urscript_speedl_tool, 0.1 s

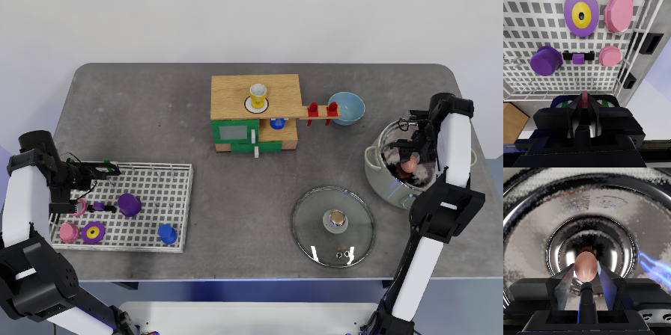R 461 839 454, 0 100 0, 100 0 -7, 42. L -431 800 374, 0 95 33, -100 0 1, 9. Camera 915, 1 89 46, 100 -1 0

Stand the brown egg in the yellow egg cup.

speedl(in_tool([0.006, -0.004, -0.128, 0.00, 0.19, 0.02]), a=5) # right
rq_move(150) # right
speedl(in_tool([0.000, 0.000, 0.000, 0.00, 0.00, 0.00]), a=5) # left
rq_move(255) # left
